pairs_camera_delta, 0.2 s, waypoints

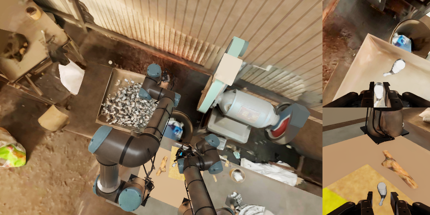R 105 348 1162, -56 56 61, -60 -78 17, 35. L -37 -133 1279, 0 22 98, 16 96 -21, 18. Camera 1234, 1 -21 -98

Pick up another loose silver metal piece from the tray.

R: position x=+0 y=+0 z=+0 grip=-1 | L: position x=+0 y=-1 z=-2 grip=-18
